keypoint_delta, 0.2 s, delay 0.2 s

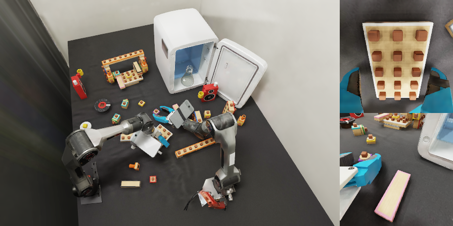R -53 1012 604, -72 33 61, 64 0 77, 54. L -51 1014 442, 11 99 13, -76 0 65, 120. Camera 1030, 1 86 51, 100 -1 0

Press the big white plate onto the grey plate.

R500500500497500497503500503 L499500501550499457449500545
